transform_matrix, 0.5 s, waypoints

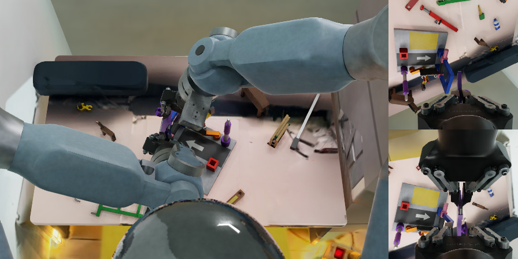R 495 6 255, 18 30 -94, 33 88 34, 23. L 458 21 255, 68 3 -73, 33 88 35, 7. Camera 5 8 1215, 43 -5 -90, -11 -99 0
right matrix: -0.926 0.332 0.182 0.495 0.374 0.878 0.299 0.006 -0.060 0.345 -0.937 0.255; gripper: 0.023
left matrix: -0.653 0.330 0.682 0.458 0.478 0.878 0.032 0.021 -0.588 0.347 -0.731 0.255; gripper: 0.007

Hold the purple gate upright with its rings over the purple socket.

right matrix: -0.926 0.331 0.182 0.495 0.373 0.881 0.293 0.007 -0.063 0.339 -0.939 0.255; gripper: 0.000
left matrix: -0.652 0.330 0.682 0.458 0.478 0.878 0.032 0.021 -0.588 0.347 -0.730 0.255; gripper: 0.000
